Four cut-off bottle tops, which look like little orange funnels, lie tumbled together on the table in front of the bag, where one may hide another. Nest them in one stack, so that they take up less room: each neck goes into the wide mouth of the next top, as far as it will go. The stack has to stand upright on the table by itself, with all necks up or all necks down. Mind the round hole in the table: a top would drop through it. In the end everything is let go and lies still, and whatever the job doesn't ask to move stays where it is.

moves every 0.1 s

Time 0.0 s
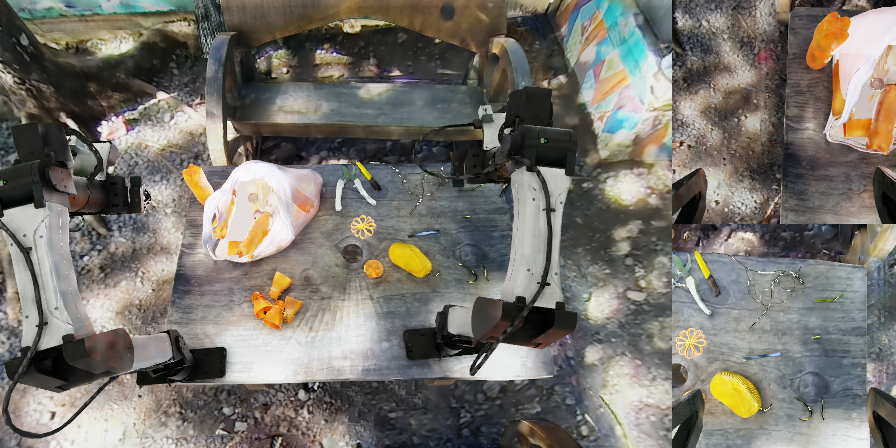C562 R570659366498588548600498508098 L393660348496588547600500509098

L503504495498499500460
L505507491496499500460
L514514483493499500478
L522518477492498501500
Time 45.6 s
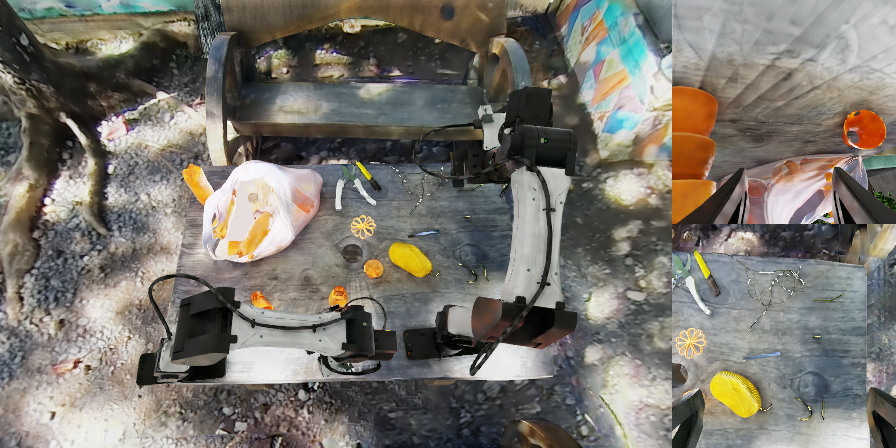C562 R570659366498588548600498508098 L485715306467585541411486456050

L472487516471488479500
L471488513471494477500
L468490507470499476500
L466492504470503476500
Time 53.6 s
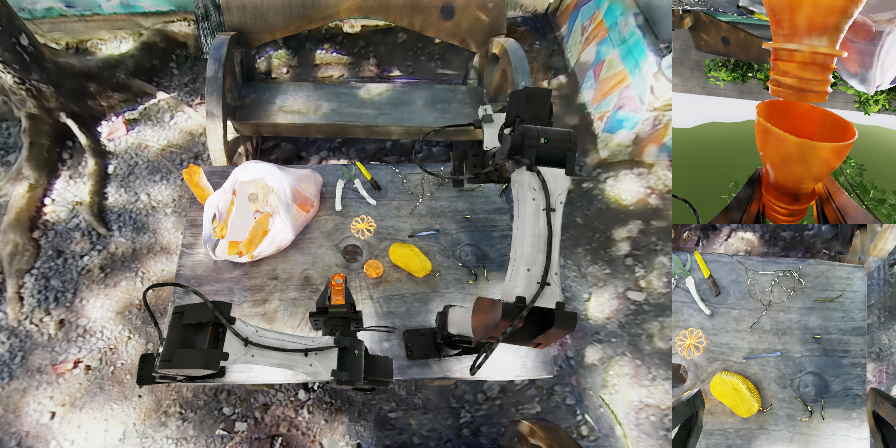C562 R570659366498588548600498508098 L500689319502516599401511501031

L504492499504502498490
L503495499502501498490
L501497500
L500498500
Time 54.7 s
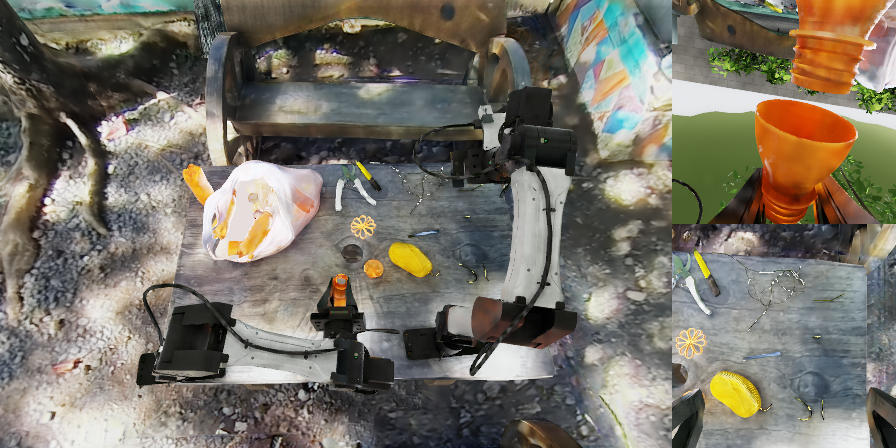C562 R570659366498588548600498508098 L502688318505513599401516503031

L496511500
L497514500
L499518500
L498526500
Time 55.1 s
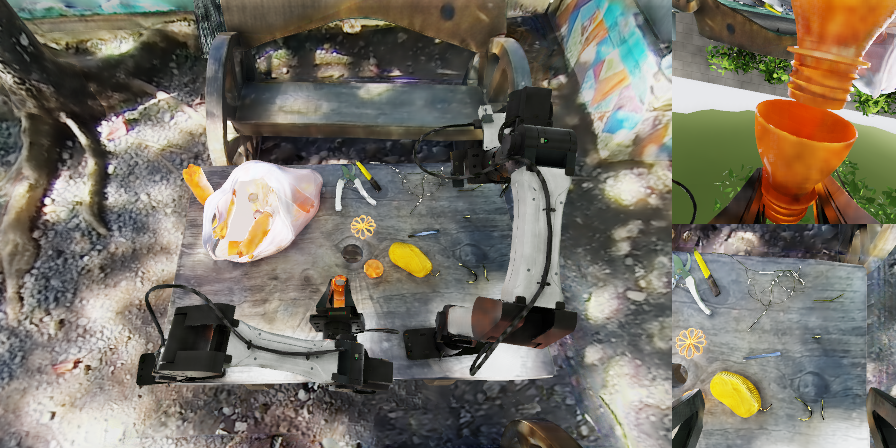C562 R570659366498588548600498508098 L501690318504512599402520502031

L498532500
L497528500
L496521500
L497513500
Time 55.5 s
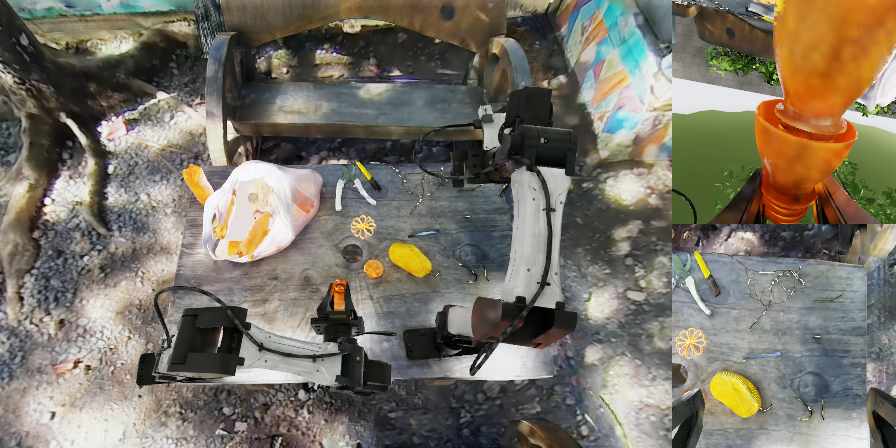C562 R570659366498588548600498508098 L501696318504512599402519502031

L497511500
L497510500
L497510500
L497510500
L497510500
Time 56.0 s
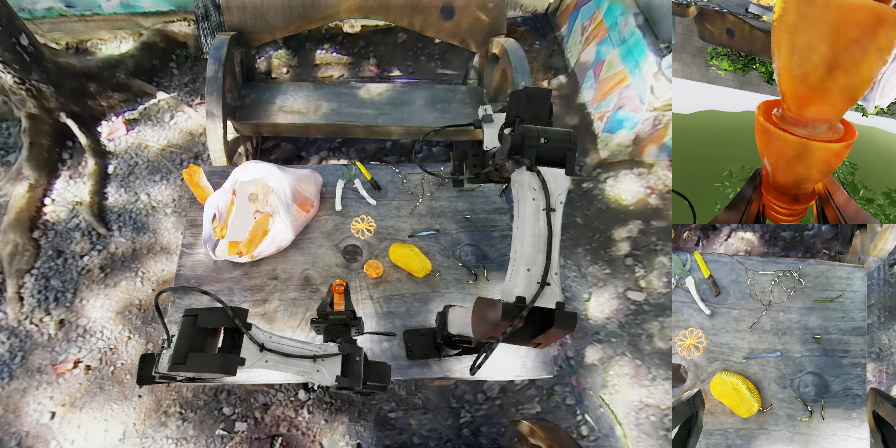C562 R570659366498588548600498508098 L501697318504512599402519502031

L498508500
L499504500
L499504500
L499503500
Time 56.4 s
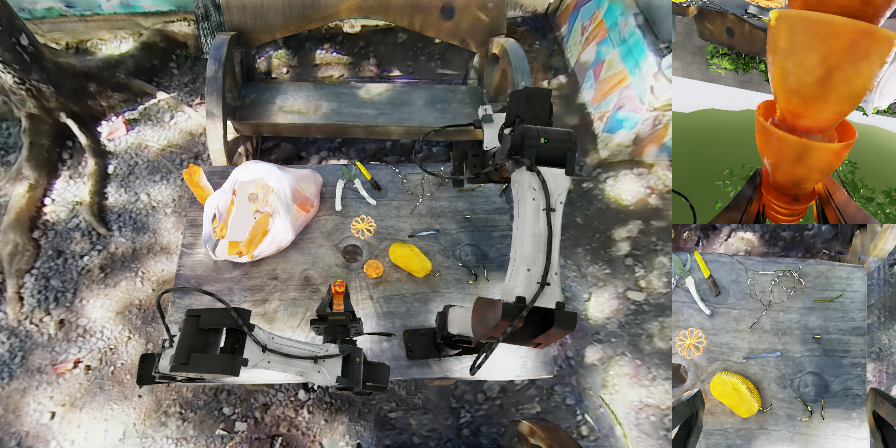C562 R570659366498588548600498508098 L501698318504511599402519502031

L499503500
L499503500
L499503500
L499503500
L499503500
L499503500
L499503500
L499502500
L499502500
L499502500
L500502500
L500502500
hold
L500501500500500501531
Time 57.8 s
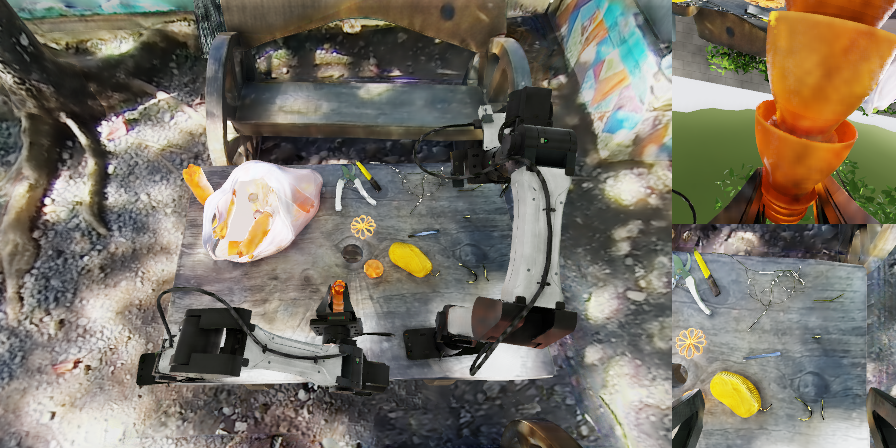C562 R570659366498588548600498508098 L501698318504512599402519502036

L500501500500500501531
L504494500501501498519
L508482500502501495500
L506477499501501495500
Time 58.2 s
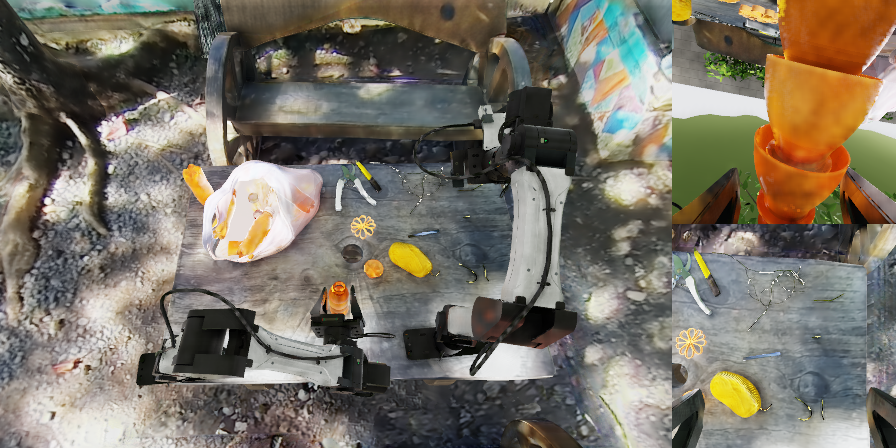C562 R570659366498588548600498508098 L501701318503515599402519501060

L504473498500500493500
L500467491498502496500
L498461484496504498500
L498456468492508497500
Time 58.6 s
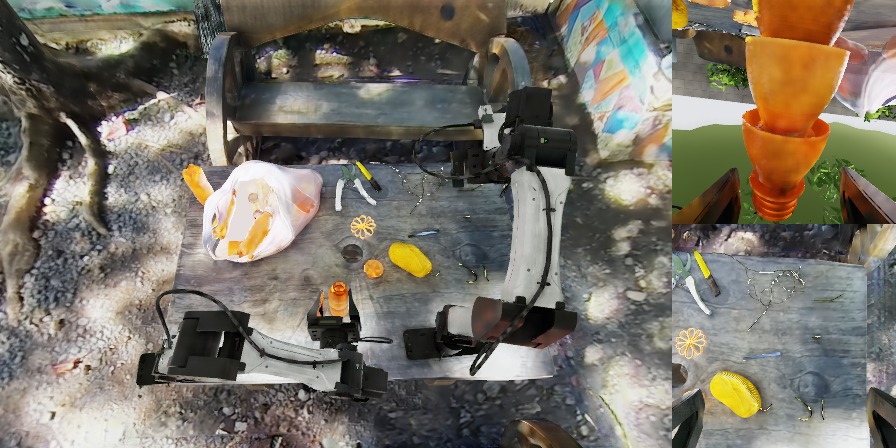C562 R570659366498588548600498508098 L499698314504519598401512502060

L498452458488512497500
L498458448486515496500
L495465445486516499500
L496473453489515500538
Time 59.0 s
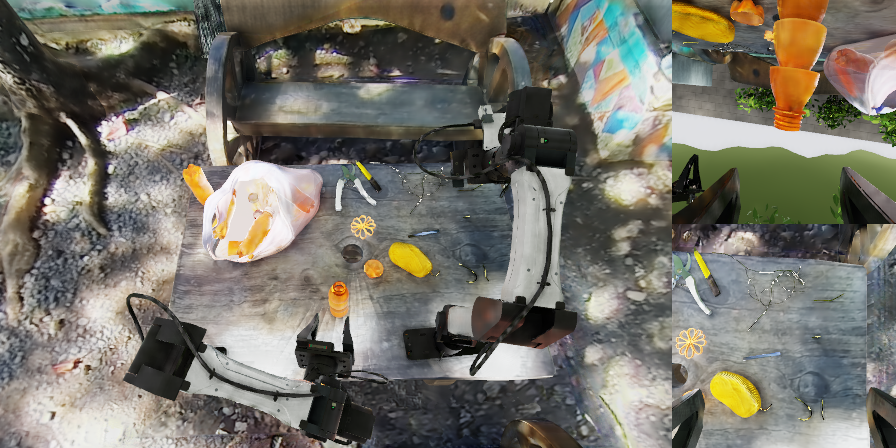C562 R570659366498588548600498508098 L498691297520533592402512516070

L499476461490514499538
L500475478493510496518
L501475489496506494500
L501478498499503494500
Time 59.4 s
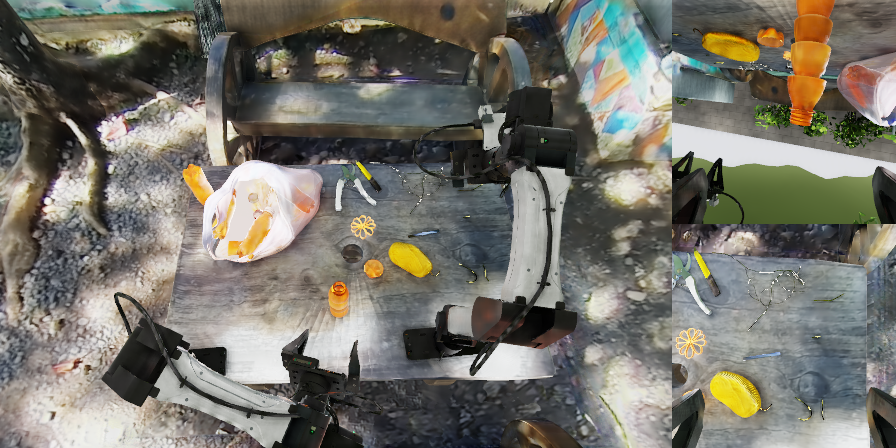C562 R570659366498588548600498508098 L498689289528541587404513524098

L501481500500502495500
L501481501500502495500
L500481501501502495500
L500481501501502495500
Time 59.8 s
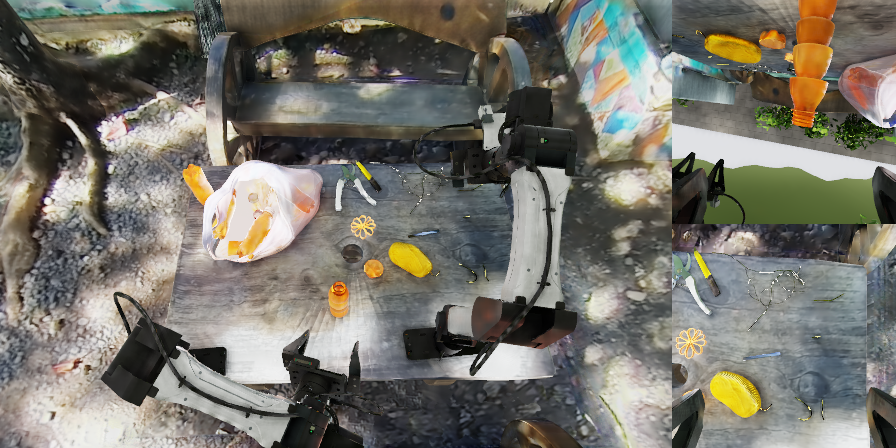C562 R570659366498588548600498508098 L498689288528541587404514525098

L499481501501501495500
L500484502501501496500
L501488501502501497500
L501492501
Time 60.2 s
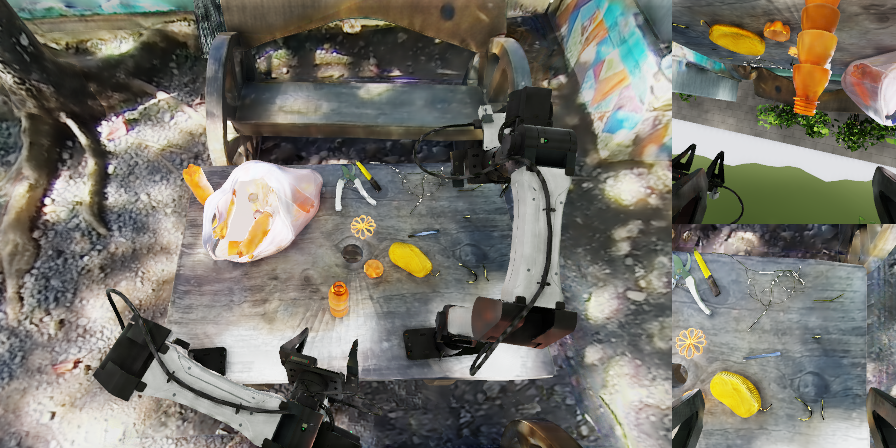C562 R570659366498588548600498508098 L498685288531540586405517526098

L501495501
L501497500
L501498500
hold
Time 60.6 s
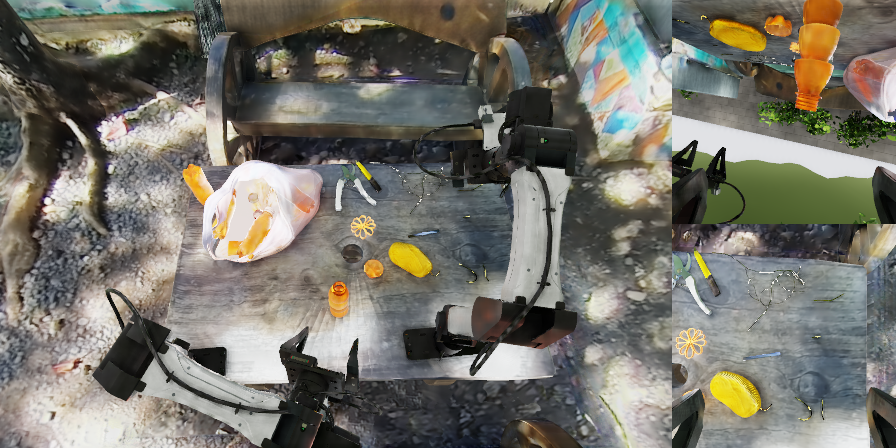C562 R570659366498588548600498508098 L498684289531539587405517526098

hold
hold
hold
hold
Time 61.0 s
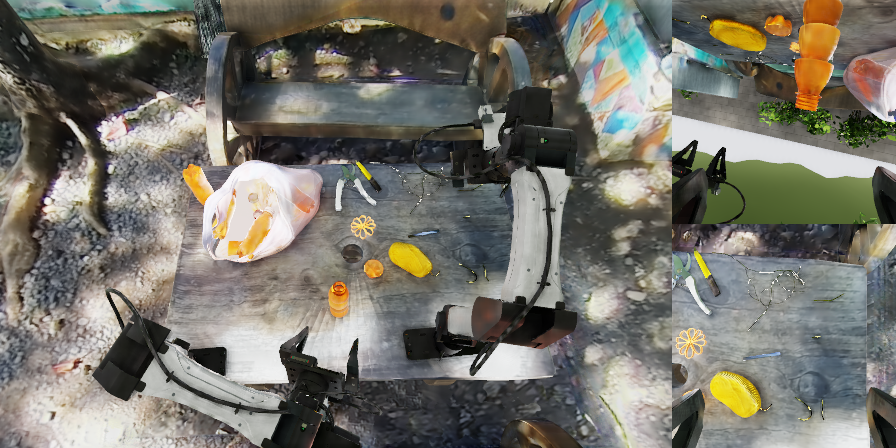C562 R570659366498588548600498508098 L498684289531539587405517526098

hold
hold
hold
hold
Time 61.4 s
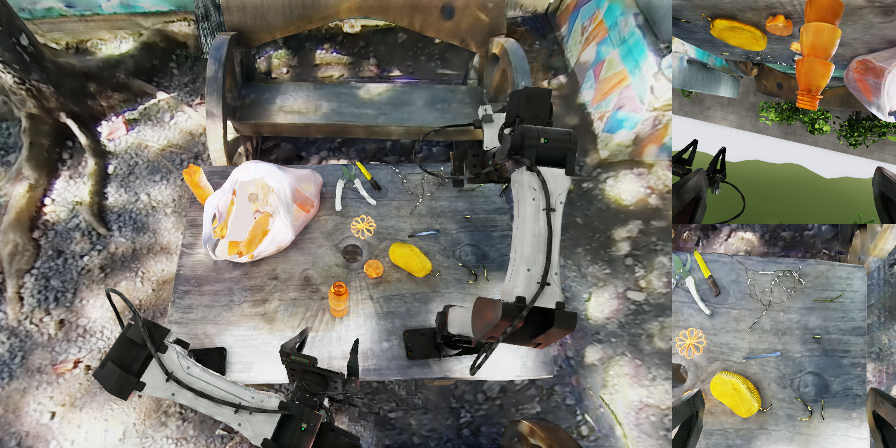C562 R570659366498588548600498508098 L498684289531539587405517526098

hold
hold
hold
hold
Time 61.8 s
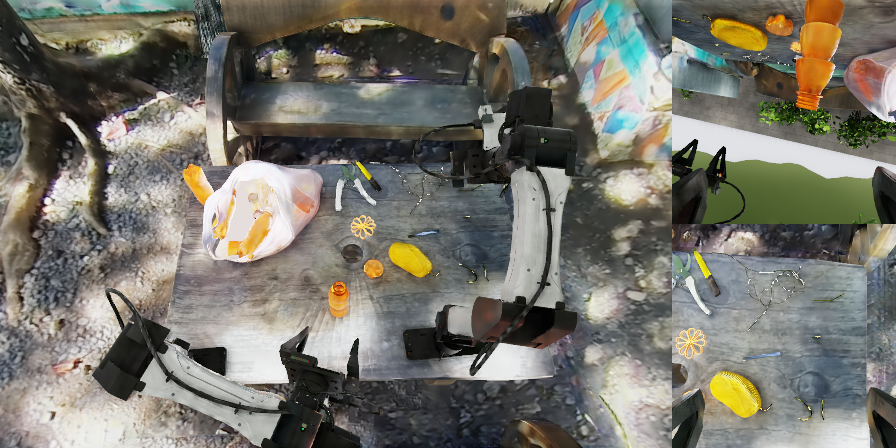C562 R570659366498588548600498508098 L498684289531539587405517526098

done
